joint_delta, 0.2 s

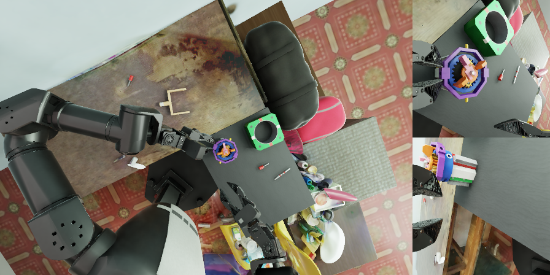R joints 139 -100 -128 -149 127 -40 -28, 258 -74 135, 3 71 -71, -100 4 0, 34. L joints -52 74 -62 -138 64 45 -12, 350 81 111, 23 -67 -71, -95 -32 -1, 20. Camera 416 173 819, -8 -7 -99, 66 -75 0

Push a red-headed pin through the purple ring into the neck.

R500500500500500500500501 L504499496503494496499480
